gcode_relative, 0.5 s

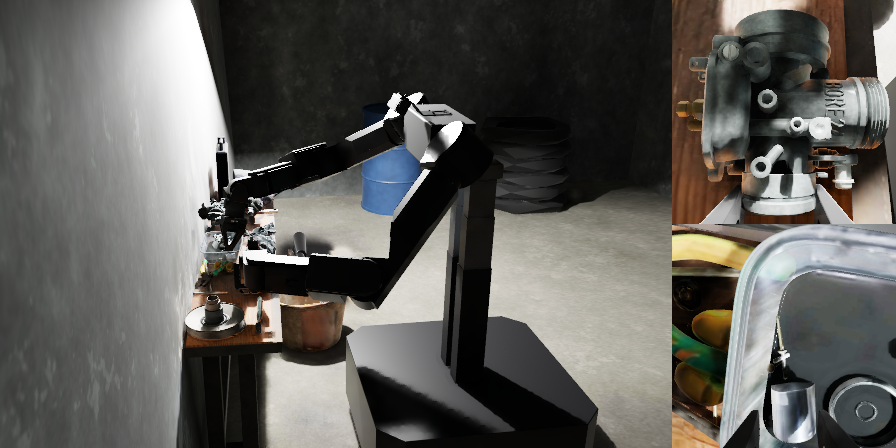R 655 -197 47, 21 24 -95, 13 -97 -21, 26. L 591 53 29, 1 -70 -71, -100 -1 0, 32. Base. Camera 621 1688 796, -14 -93 -34, -99 15 0

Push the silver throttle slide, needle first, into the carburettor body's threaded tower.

T1 G91 G1 X-1.0 Y3.5 Z-4.3 A0.3 B-0.1 C0.2 S27.8
T2 G91 G1 X0.0 Y0.0 Z0.0 A0.0 B0.0 C0.0 S0.0
